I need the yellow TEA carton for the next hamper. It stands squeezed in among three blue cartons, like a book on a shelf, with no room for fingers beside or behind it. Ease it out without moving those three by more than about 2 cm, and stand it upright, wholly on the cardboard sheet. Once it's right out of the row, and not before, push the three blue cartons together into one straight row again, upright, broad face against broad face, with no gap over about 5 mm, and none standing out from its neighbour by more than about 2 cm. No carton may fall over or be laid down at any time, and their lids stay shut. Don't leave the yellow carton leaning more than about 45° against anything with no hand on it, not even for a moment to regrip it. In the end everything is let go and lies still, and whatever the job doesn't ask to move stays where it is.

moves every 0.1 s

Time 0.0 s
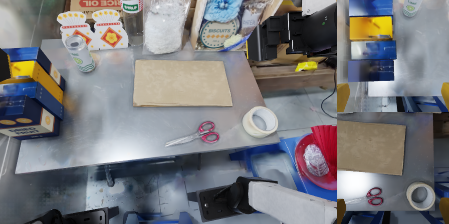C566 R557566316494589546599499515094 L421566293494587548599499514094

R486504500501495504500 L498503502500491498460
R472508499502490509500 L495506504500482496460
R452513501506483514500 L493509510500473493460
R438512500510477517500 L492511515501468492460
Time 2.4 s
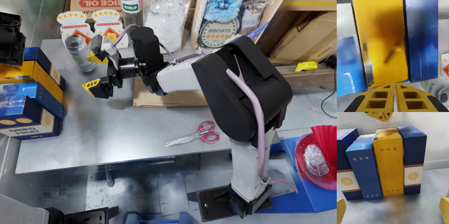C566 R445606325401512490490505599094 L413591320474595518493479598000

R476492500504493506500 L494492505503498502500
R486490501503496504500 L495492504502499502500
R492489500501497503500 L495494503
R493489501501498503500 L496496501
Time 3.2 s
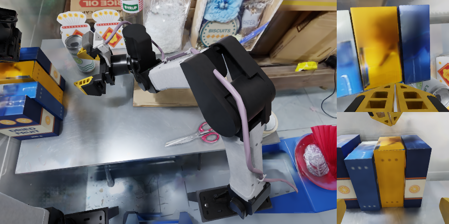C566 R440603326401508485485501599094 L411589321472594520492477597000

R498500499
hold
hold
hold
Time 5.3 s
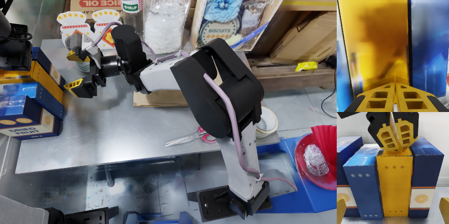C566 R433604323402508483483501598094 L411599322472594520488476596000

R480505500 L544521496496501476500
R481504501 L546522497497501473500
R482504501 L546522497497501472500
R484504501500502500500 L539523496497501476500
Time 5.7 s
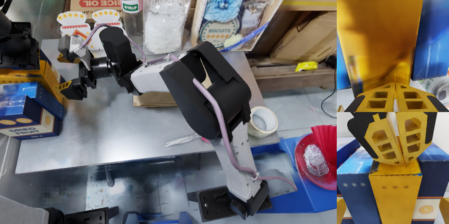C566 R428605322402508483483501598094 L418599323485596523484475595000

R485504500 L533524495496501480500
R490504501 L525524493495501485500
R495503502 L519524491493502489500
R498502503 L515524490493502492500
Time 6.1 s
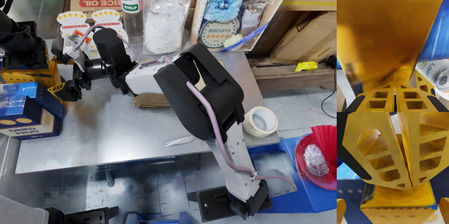C566 R424605321402508482482500598094 L424599324498597525481475595000

R499502504 L513523490493501494500
R499502504 L511523490493501495500
R500502503 L510523490492501496500
R500502502 L507522489492501497500
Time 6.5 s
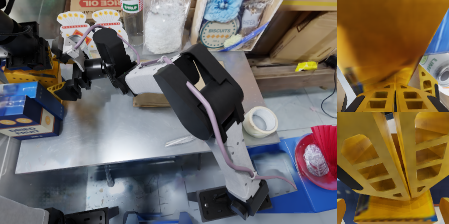C566 R424605322402508484484501599094 L426599325502597526481475595000

R500502502 L504522490493500499500
L504521491493500499500
L503521489492500499500
L501521489492500500500
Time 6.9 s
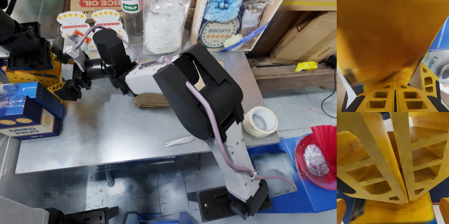C566 R424606322402508484484501599094 L427600325503596526482475595000

L501521490493500500500
L501521491493500500500
R498500499500499500486 L501521490492500500500
R495500499500499500486 L501521489492500500500
R496499499500499500460 L501521490493500500500
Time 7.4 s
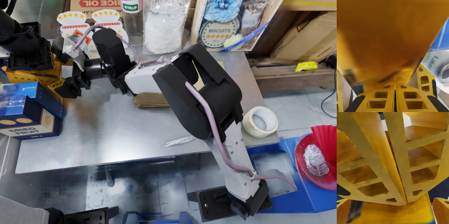C566 R423606322402508484484502599072 L427600325504596526482475595000

R497499498500499500466 L500520490493500500500
R498498498500499500484 L501521489492500500500
R498498498500499500491 L500521489492500500500
R498498498500499500491 L500521490492500500500
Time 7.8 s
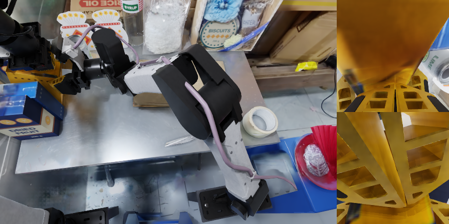C566 R423606322402509484484502599057 L427600325504596526482475595000

R498498498500499501491 L500520490493500500500
R499498498 L499508491494500500500
R499498498 L499495491496500500500
R508494499503499499490 L497478490498500501500
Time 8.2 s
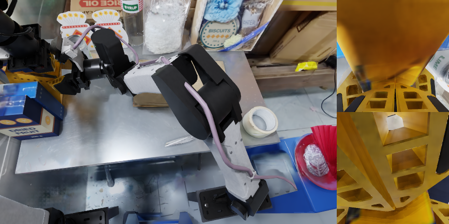C566 R423606322402509484484502599057 L427600322505598521481480596000

R518489501506499497490 L495461494503501502500
R529485504507499495490 L493458494507504505500
R536482503507499494490 L492463490508507508500
R543479506508499494490 L493473479508514513540
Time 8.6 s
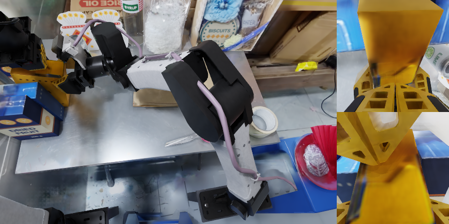C566 R426606322403517483483502599057 L426593320504598520483481597000

R544476507508499495490 L493474472511520518540
R543474506510499496490 L495482459511526523526
R541471505511498497490 L497490453511531526500
R541468504511497497490 L498495449511533528500
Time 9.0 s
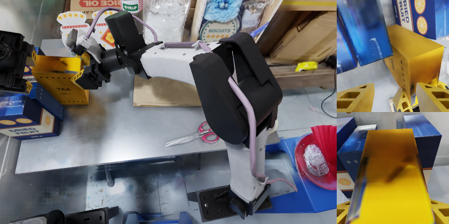C566 R438605325406529484485506599057 L424590308491595531506470595042

R541466504511497498490 L500496450511535529500
R549465507510500499490 L501498451511535529500
R555464510509503499490 L502500453511536529500
R565466513509508500490 L503504458511536529500
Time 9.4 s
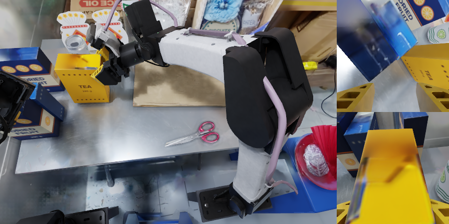C566 R452604327409540486488508599057 L424590292480585548544464582042

R572472512508512501490 L503508464511536528500
R575478511507514501490 L502515472510536526500
R575483510505515500490 L503520479510536524500
R574485509505515499490 L503527487511538524500
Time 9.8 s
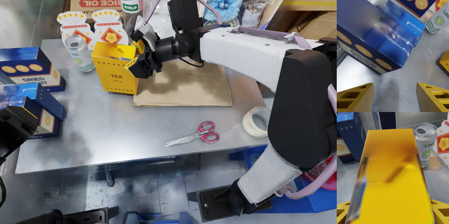C566 R475600334410543503506506600057 L423595281476572565574470561042

R572485508506515499490 L504532494512541525500
R565486506506512500490 L499539499513539526500
R558488503506510500490 L497543503514538526500
R549492500506506501490 L497542504512531522500
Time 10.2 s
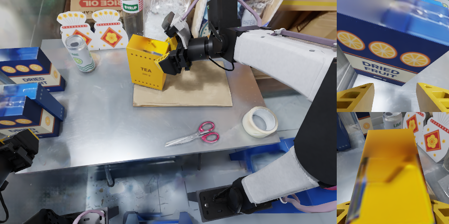C566 R499600340415547521527505596057 L414610279479556580593486535042

R542494498506503501490 L499537505510526518500
R536496497505502501490 L501533507506520512500
R532496495504501502490 L501534506504514507500
R520493493504499503490 L501528508504510506500
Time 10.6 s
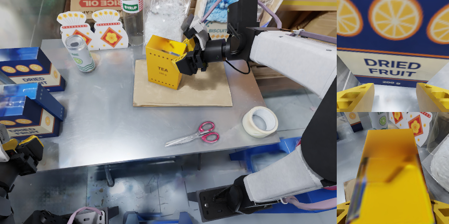C566 R510602342418550527533504594057 L410621281483550585597495522042

R510491491504498504490 L500524508504508505500
R502490489504496505490 L503514505503506503500
R501490488503496505490 L507508501502505501500
R501490488503496505490 L507499500503505503500
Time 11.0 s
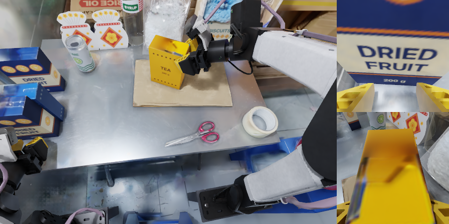C566 R512602343418550527534504594057 L409628282485549586598497519042

R501490489503497505490 L506496501503505503500
R500489491503497504490 L506497501503504503500
R500489494503498503490 L507497501503504502500
R500492497503499502490 L505497501502503502500
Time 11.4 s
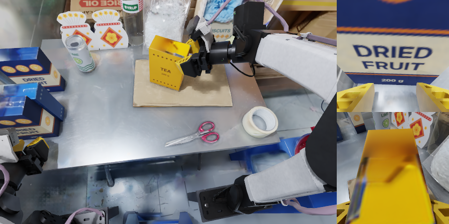C566 R512601340416547526532503595057 L409628282486548586598497518042

R500496499 L503496501502503502500
L502498501
hold
hold
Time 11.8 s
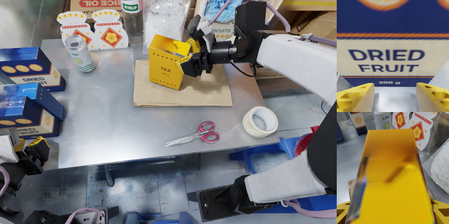C566 R512599340415546527531502595057 L410627283488547588599499515042

hold
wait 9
R500506500 L499506503499499499500
R500511499 L498512507498499498500
R500515499 L498515509497498496500
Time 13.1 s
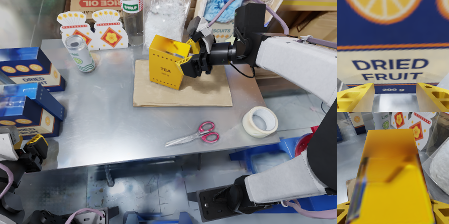C566 R512601340415546528531501595057 L409627285487545589599502514042

R500516500 L498516510496497494500
R500512500 L496509514497496496500
R500510500 L495506518497496496500
R500509501 L492502523498496498500
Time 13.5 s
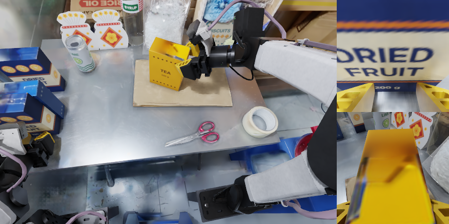C566 R512602340415545528531500595057 L411632288489548587599499514042

R500508501 L489497528500496499500
R500508501498500500538 L486493532501497500500
R500507501498500500538 L486492533501497500500
R500506500498500500522 L488492530502497501500
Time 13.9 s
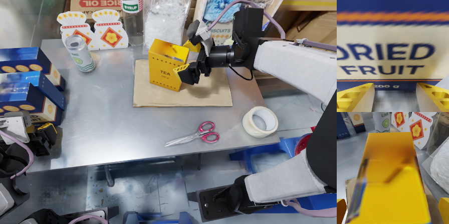C566 R512603340415545528531500595093 L410632295489549587599498513042

R500506500 L489492527502497501500
R507494499501499500500 L490493524502498500500
R512482497504498500500 L491492524
R520469497506498499500 L492492519
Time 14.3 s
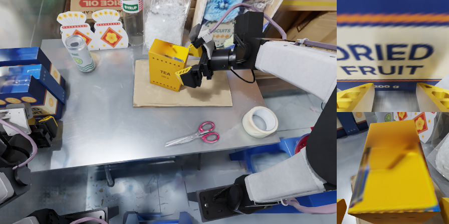C566 R514605338415547525531506595093 L409632300489548587599499513042

R523453500511497499500 L492492515
R524443501514497499500 L492493511
R524440500515497500500 L492493511
R521448497512498500500 L495487502503500502500
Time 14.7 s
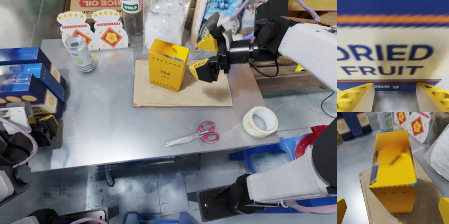C566 R522595336415547524531509594093 L409632301489548587599498513042

R519455496508500500500 L498480494504501503500
R511466498508499499500 L502471485504500503500
R505474501510499499500 L506467479504499503500
R501479502510498499500 L512465479503499502500
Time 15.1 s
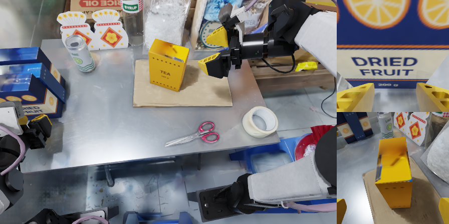C566 R526589335415547524532509594093 L410623297487546588599499515042

R501481501508499499500 L514462482
R501481501508499499500 L516457486501499501500
R501482501508499499500 L516447492
R501484501507499499500 L512447497503500503500
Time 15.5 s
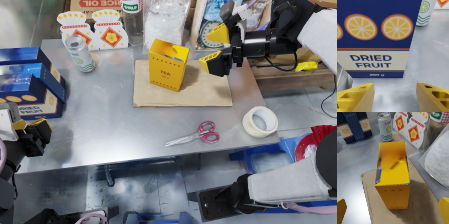C566 R527587335415546525531506595093 L416614291489549587599498514042

R501490500504500499500 L509458498502500502500
R501496500 L504476499
L501486500
L498490501
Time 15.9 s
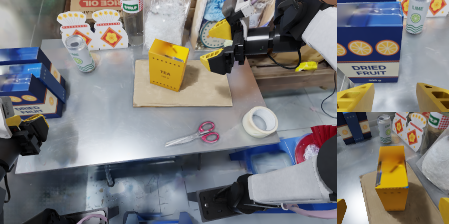C566 R527584335415545527531502595093 L419605290489548587599500512042

L498491501
L498491501
L498491501
L499493501
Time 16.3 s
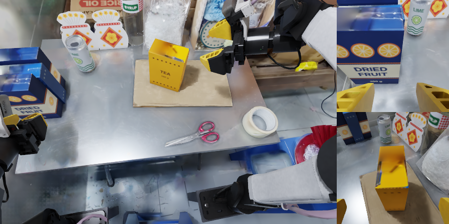C566 R527584335415545527531502595093 L419604291489547587599500513042

L499496500
hold
hold
hold
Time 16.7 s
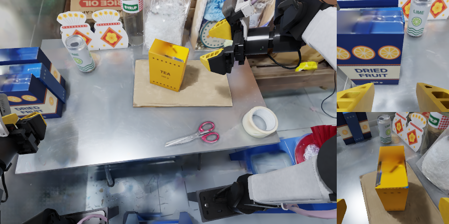C566 R527584335415545527531502595093 L419603291488547587599500514042

hold
hold
hold
hold
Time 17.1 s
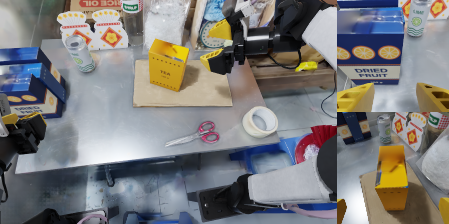C566 R527584335415546527531502595093 L419603291488547587599500514042

hold
hold
hold
hold
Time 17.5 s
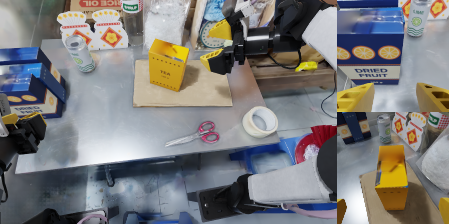C566 R527584335415546527531502595093 L419603291488547587599500514042

hold
hold
hold
hold
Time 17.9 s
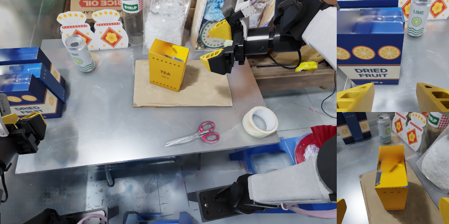C566 R527584335415546527531502595093 L419603291488547587599500514042

done
